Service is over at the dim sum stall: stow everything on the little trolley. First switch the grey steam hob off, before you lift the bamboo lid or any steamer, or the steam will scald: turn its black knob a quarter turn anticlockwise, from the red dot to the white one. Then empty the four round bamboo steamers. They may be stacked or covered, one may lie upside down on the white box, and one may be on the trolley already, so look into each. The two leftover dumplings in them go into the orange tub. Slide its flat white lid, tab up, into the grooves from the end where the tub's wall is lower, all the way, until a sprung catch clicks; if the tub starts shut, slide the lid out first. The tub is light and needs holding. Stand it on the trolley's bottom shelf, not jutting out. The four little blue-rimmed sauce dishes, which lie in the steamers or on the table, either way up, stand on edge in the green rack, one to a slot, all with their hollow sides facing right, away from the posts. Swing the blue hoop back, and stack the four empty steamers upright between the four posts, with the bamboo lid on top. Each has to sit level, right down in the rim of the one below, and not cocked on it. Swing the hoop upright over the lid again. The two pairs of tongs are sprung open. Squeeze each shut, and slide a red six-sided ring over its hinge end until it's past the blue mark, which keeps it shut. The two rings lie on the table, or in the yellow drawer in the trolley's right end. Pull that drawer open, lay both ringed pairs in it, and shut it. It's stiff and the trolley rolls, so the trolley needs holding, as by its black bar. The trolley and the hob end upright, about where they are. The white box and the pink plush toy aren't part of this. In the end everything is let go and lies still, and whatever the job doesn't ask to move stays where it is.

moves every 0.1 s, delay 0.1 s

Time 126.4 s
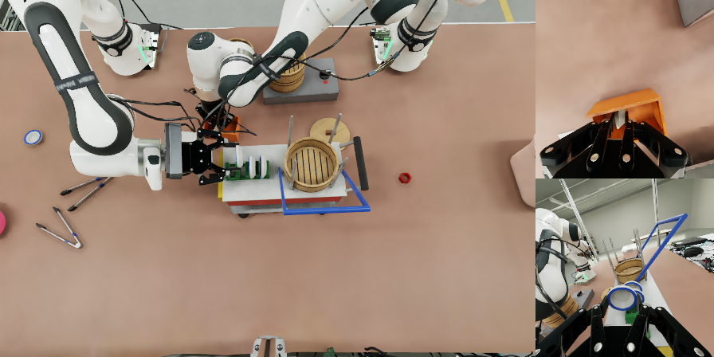C570 R474671330595530512505523403060e378579412 L446731384495599488592500460023e556615415

R506497487498503495490
R507497487497503496490
R507497488497503496490
R506498490498503496490
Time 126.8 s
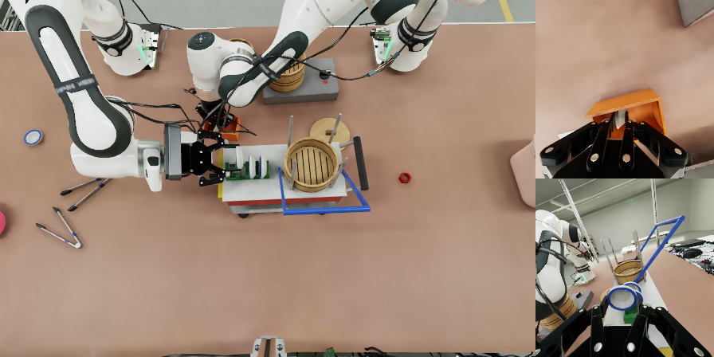C570 R474671329595528511505522403060e378580412 L446731384495599488592500460023e556615415

R504501493499502498490
R501501496
R500500498
hold
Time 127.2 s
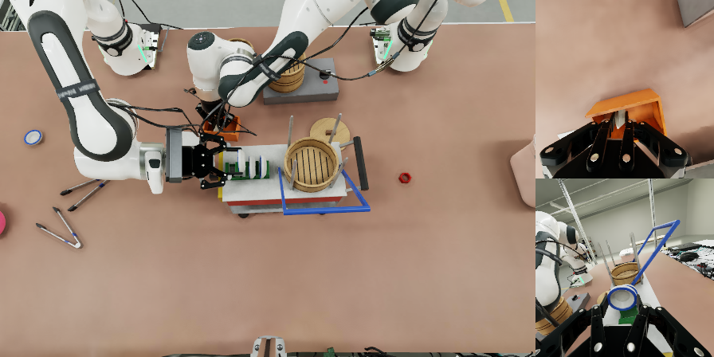C570 R476671326596526509504521402060e379581411 L446731384495599488592499460023e556615415

R500498500
hold
hold
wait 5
L500500501500501500514
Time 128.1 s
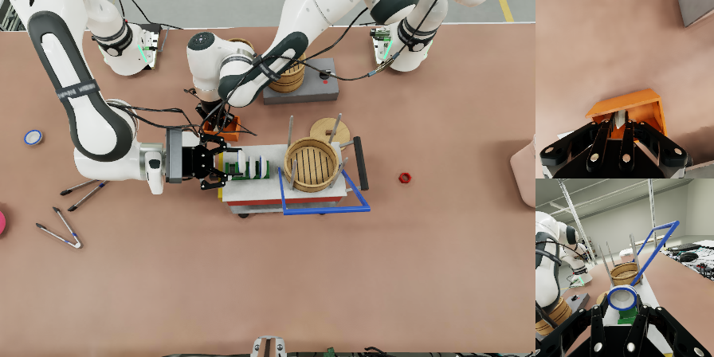C570 R476671326596526509504521402060e379581411 L446731384495599488592500461023e556615415

L500500501500501500509
L500500500500500500509
hold
hold
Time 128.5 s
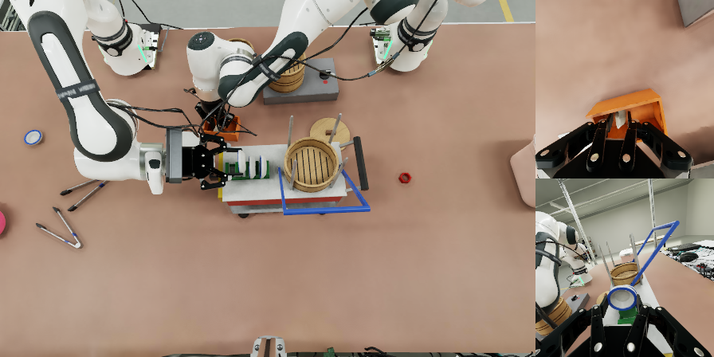C570 R476671326596526509504521402060e379581411 L446731384495599488592500460032e556615415

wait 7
R500503501500500499490 L500492500
R501507500500500497490 L500483500
R501510500 L501469501
R501513501 L503457502
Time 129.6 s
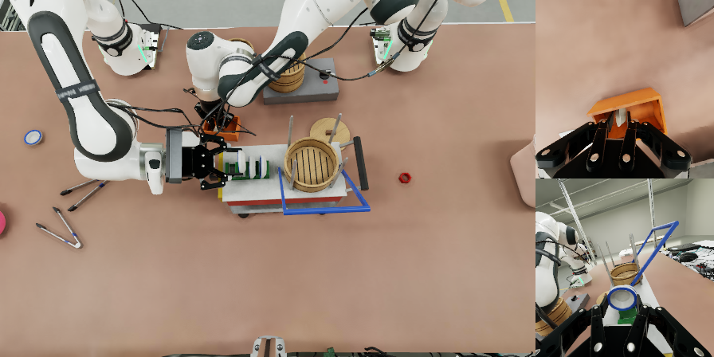C570 R476671326596526509503521402060e379581411 L446730384495599488592500460031e557614415

R501516500 L510450507499499500500
R501517500 L518447511498498500500
R500517499 L529452519498496500500
R499517499 L538457525498493500500
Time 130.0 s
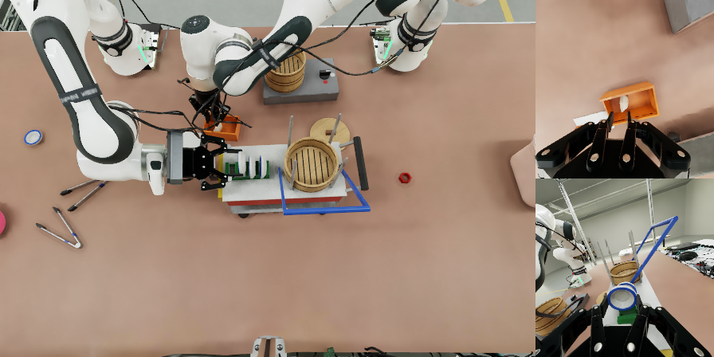C570 R476673326596525508503522402060e379582410 L445717383493599486592500461031e559608416

R499513499 L536470522499494500500
R498513498 L539472523499493500500
R497513498 L540473524498492501500
R498514498 L543473526498492502500
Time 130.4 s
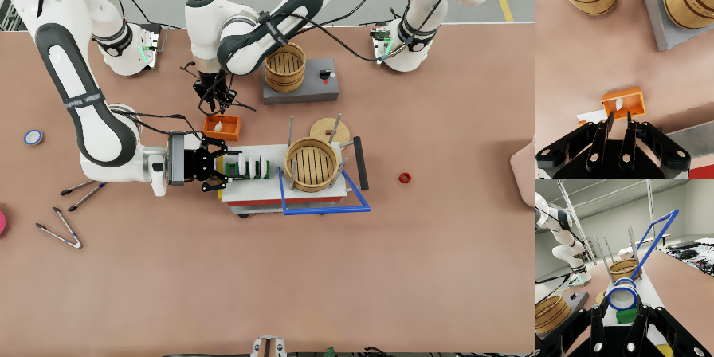C570 R475676327596525508503522402060e380583409 L451707388495598483594499466031e565597419

R498515498 L545472528498492502500
R499513498 L548472529498491502500
R500509498 L549473528498491501500
R500506497 L551476528498491501500
